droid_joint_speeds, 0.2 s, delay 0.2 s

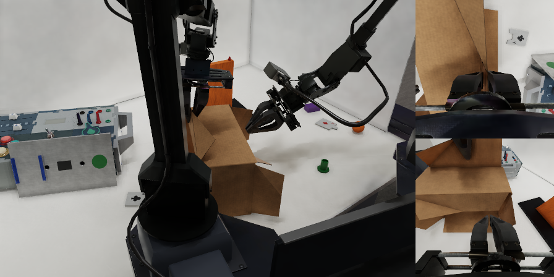R joints 32 15 49 -63 -39 27, 264 12 104, 20 80 -56, 97 -24 0, 0. L joints -30 -10 35 7 67 -20, 245 180 187, 1 12 -99, 25 96 12, 2. Camera -395 415 586, 76 -33 -56, -39 -92 0

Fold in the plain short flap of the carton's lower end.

[-0.37, 0.27, -0.35, -0.48, -0.11, 0.19, 1.00, 0.00, 0.00, 0.00, 0.00, 0.00, 0.00, 1.00]
